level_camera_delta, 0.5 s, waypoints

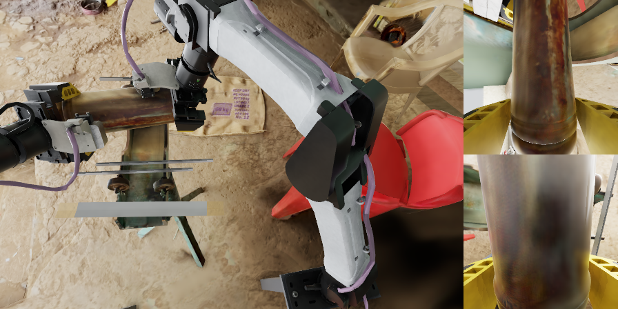R -86 410 343, -36 93 4, -24 -14 96, 94. L -262 386 280, 29 51 81, 12 82 -56, 84. Camera 1278, 7 88 48, 100 -8 0

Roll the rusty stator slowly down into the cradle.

R495496499501500501460 L500500500500500500460
